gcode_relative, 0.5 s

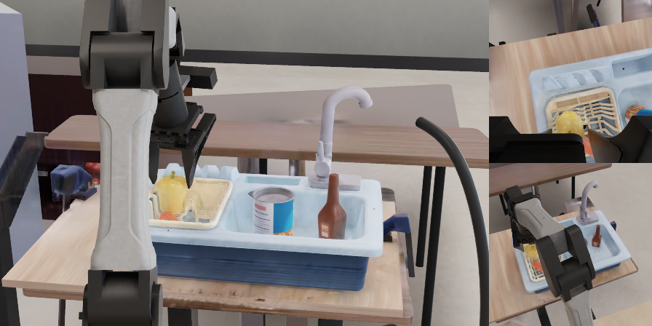R 414 51 111, 36 -8 -93, -19 -98 1, 60. Camera -678 -242 540, 93 15 -34, 16 -99 0

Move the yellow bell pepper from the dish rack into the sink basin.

G91 G1 X0.7 Y1.0 Z-0.3 A-0.1 B-0.2 C0.0 S37.2
